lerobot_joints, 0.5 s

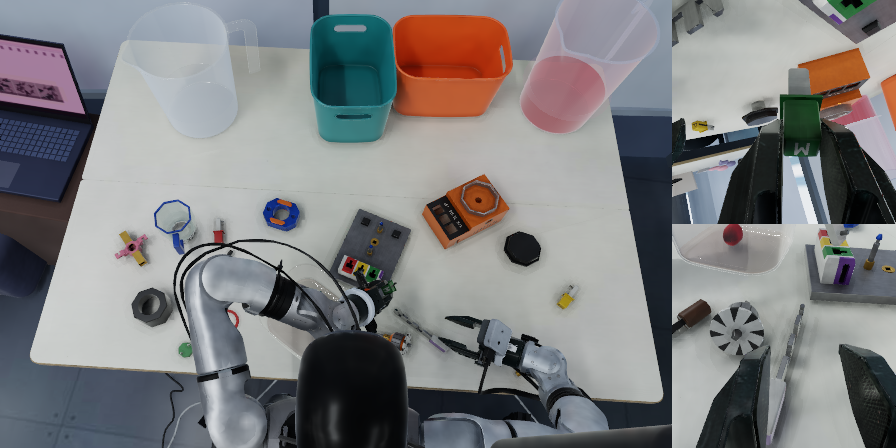R joints -9 -84 54 13 66 -54 54, 199 -186 65, 35 89 -29, 94 -34 9, 35. L joints -110 38 -105 -31 75 -12 -43, 255 -68 111, 53 -54 -65, 83 47 29, 16. Camera -16 21 990, 41 1 -91, 5 -100 1
{"right_j1.pos": -9.1, "right_j2.pos": -84.2, "right_j3.pos": 54.4, "right_j4.pos": 13.2, "right_j5.pos": 66.0, "right_j6.pos": -53.7, "right_j7.pos": 54.3, "right_grip.pos": 43, "left_j1.pos": -109.6, "left_j2.pos": 37.5, "left_j3.pos": -104.6, "left_j4.pos": -30.8, "left_j5.pos": 75.5, "left_j6.pos": -12.1, "left_j7.pos": -43.2, "left_grip.pos": 20}

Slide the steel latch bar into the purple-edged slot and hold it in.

{"right_j1.pos": 2.2, "right_j2.pos": -82.2, "right_j3.pos": 56.6, "right_j4.pos": 15.8, "right_j5.pos": 70.9, "right_j6.pos": -62.7, "right_j7.pos": 51.0, "right_grip.pos": 44, "left_j1.pos": -109.6, "left_j2.pos": 37.5, "left_j3.pos": -104.6, "left_j4.pos": -30.8, "left_j5.pos": 75.5, "left_j6.pos": -12.1, "left_j7.pos": -43.2, "left_grip.pos": 0}
